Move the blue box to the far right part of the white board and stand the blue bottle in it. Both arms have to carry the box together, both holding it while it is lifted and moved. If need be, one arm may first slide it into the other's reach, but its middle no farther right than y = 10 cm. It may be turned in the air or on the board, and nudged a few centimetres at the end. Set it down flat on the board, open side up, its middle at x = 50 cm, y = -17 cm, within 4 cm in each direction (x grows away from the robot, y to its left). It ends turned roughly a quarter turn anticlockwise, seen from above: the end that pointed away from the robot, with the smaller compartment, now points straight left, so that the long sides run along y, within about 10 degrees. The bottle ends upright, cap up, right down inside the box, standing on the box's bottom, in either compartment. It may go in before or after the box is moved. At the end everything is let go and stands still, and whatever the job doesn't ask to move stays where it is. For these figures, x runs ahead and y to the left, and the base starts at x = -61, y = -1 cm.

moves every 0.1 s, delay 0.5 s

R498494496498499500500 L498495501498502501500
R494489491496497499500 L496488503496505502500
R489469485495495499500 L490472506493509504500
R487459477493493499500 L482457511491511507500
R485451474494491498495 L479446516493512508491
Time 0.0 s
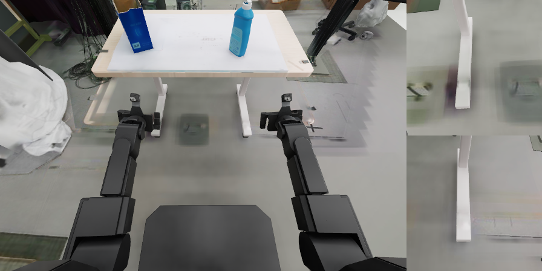C560 R577628352509553584599486498099e583605235 L441627351492553584599513502099e435606233

R484451474493491498495 L481449515492513507491
R482451474493491498500 L480454512491513508492
R482451476494491498500 L479455511491512508500
R482449478495491498500 L481457511490512508494
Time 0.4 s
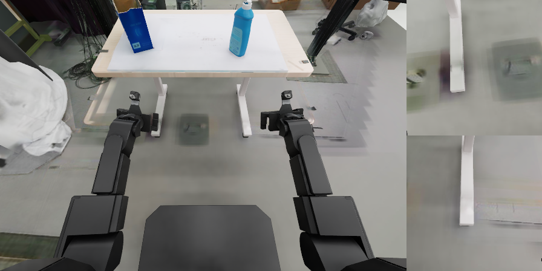C560 R574624348507563578599486503099e583605234 L440626349498565576599514491099e430604236

R483446481495491498500 L482460511489513508495
R482446480495491498494 L480464511488512508493
R484448479495491497494 L477465510488511508500e464449533
R493453469490487489495e622342589 L478465510487511507494e457435530
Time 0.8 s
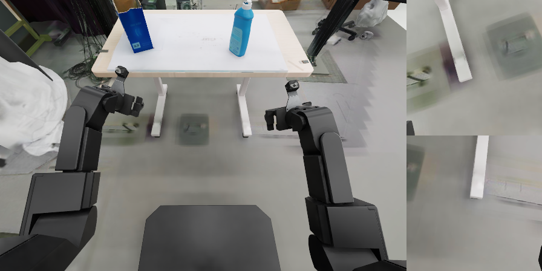C560 R569609336500576565598487515095e589603235 L433608353507576564593518469088e416595248

R488454462487487492500e573346582 L471466508486511511500
R487454457485488493500e538360567 L473466509487511510494
R493452457486489492500e518375550 L472468507486511511500e472405525
R493450463490489493495e504397533 L470468507486510510493e485405524
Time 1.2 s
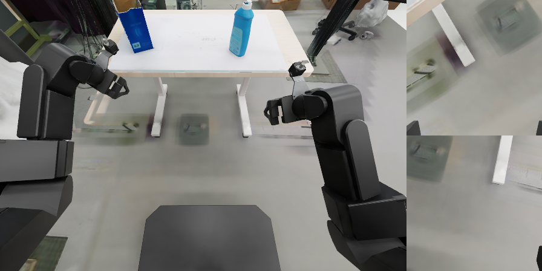C560 R561592328491582556597494524090e602592247 L428592355512586549583518448079e404580261

R487455469493489496495 L466466507486509512495
R485463471491491498500 L468467507486508511494
R483462473492490498500 L469468508487508510500
R485468482496491498500 L473475507490505509500
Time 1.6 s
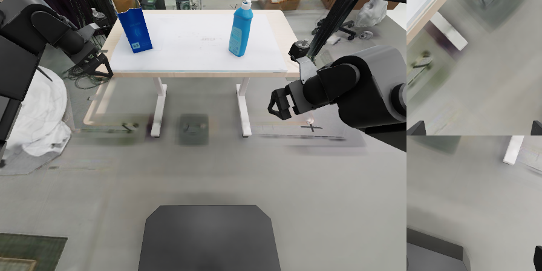C560 R555575318488591539593496538087e629546274 L424578357514595529569512428072e389550273

R490479488498494499500 L479483508494502508500
R495494490497497499500 L488493503497500504500
R497497496 L489499502499498504500
R497500497 L495497501
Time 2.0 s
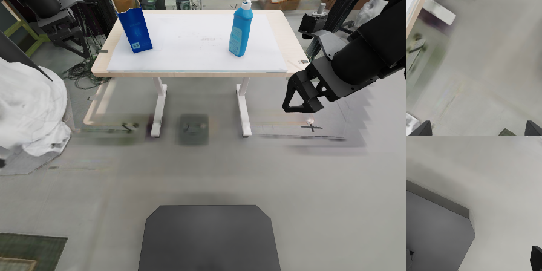C560 R551558305489597522588500548083e629515282 L416564358508599508552503415063e389516282

R497502496 L496497502
R497502496 L496496502
R497501496 L497496502
R499501497 L499497501
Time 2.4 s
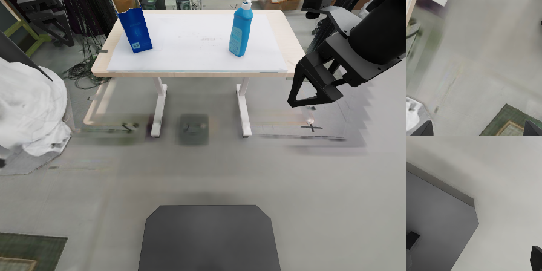C560 R548550302488598518585501552083e627505284 L411558360502600500548499412062e396502289

R500501498
hold
hold
hold
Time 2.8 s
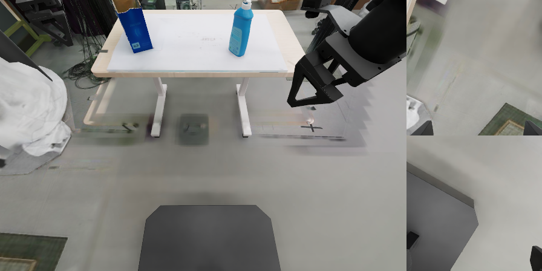C560 R548550301488598518585501553083e626505284 L410558360502600500548499413062e396502289

B505500501
B510501501
B515501500
B519501500
B520501500
B521501500
B520501500
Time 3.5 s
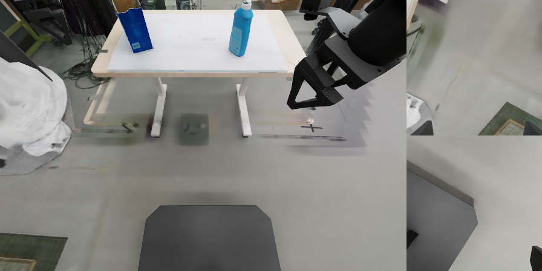C560 R548550301489598517584500554083e626504285 L410558361501600500548500413062e396501289

B520501500
B520502500
B520502500
B520502500
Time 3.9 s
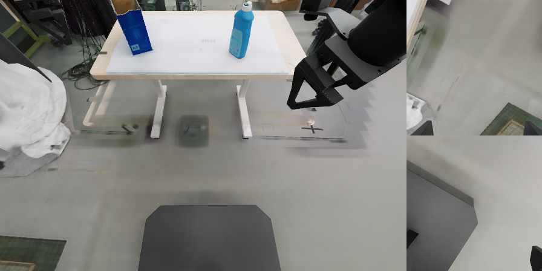C560 R545552300489598517585500553083e623506284 L407559360501600500548500412062e393502288

B520502500
B520502500
B520502500
B520502500
